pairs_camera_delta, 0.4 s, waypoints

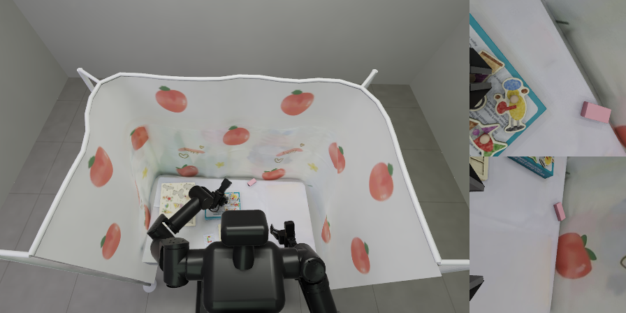R 248 374 1354, -14 -39 91, 99 -12 10, 86. L -60 256 1521, 27 11 96, 80 52 -29, 10. Camera 1499, 1 -51 -86

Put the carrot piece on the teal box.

R: position x=+0 y=+0 z=+0 rotation rx=+0.0 ry=+0.0 rz=-0.1 grip=+1 | L: position x=-2 y=-4 z=-10 rotation rx=-0.1 ry=-0.9 rz=-1.4 grip=+11
